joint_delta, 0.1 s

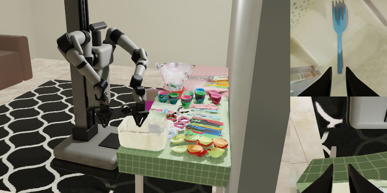R joints -96 74 -131 -115 -66 -28 -24, 168 -282 79, 0 -1 -100, 1 100 -1, 21. L joints -63 -20 -83 -65 -5 35 -66, 364 -250 101, -6 -9 -99, -76 65 -1, 20. Camera 910 -1657 821, -32 88 -34, 94 34 0

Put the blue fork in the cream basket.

R500500500500500500500499 L426554534419537529463499
